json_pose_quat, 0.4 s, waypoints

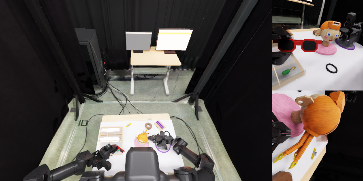R 400 -124 45, 23 92 -31, 97 -24 0, 0. L 297 181 122, 54 -71 -46, -50 18 -85, 30. Camera -42 38 1211, 68 -4 -73, -3 -100 2
{"right": {"position": [0.400, -0.124, 0.045], "rotation": [0.361, -0.637, -0.499, -0.463], "gripper": 0.000}, "left": {"position": [0.297, 0.181, 0.122], "rotation": [0.092, -0.388, 0.763, -0.509], "gripper": 0.030}}

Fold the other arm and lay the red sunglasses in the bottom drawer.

{"right": {"position": [0.400, -0.124, 0.044], "rotation": [0.361, -0.637, -0.499, -0.464]}, "left": {"position": [0.300, 0.199, 0.114], "rotation": [0.085, -0.459, 0.767, -0.440], "gripper": 0.019}}
